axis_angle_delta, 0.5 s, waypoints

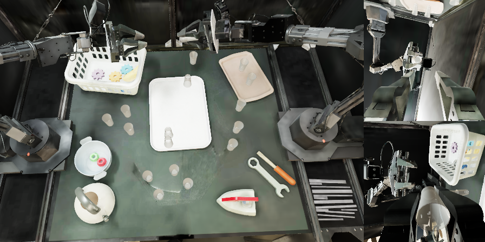R 253 -30 260, 20 95 -25, 4 -27 -96, 24. L 242 93 263, 19 -97 -15, 96 21 -17, 45. Camera -295 -3 842, 41 -2 -91, -5 -100 0

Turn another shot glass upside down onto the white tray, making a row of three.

right position: -0.5 -0.3 -0.7; rotation: 0.98 0.19 0.05 12.3; gripper: 2.0
left position: -0.2 -4.9 -0.7; rotation: -0.82 -0.57 -0.02 16.3; gripper: 4.6
